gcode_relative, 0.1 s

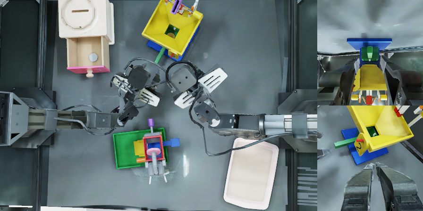R 156 -69 150, 77 28 -58, 55 -74 38, 0. L 158 46 74, 76 -41 -51, 47 88 0, 38. Camera 6 -4 876, 5 3 -100, 1 -100 -3

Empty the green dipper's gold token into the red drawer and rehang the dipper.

T2 G91 G1 X6.6 Y-4.4 Z-4.5 A0.0 B0.4 C-0.1 S38.1
